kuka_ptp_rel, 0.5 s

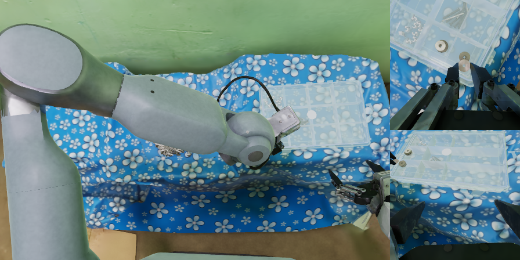R joints -123 69 70 135 29 -28 -29, 294 -329 105, 78 22 -59, 26 -97 -3, 101. L joints 137 81 -89 -111 -130 25 -38, 374 -147 101, 28 -33 -90, -86 -50 -9, 18. Camera 140 2 873, 31 9 -95, 2 -100 -9

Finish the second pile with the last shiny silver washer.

L: PTP_REL {A1 2.30, A2 0.45, A3 -1.79, A4 2.14, A5 0.87, A6 1.84, A7 -0.90}
L: GRIP(14.2)
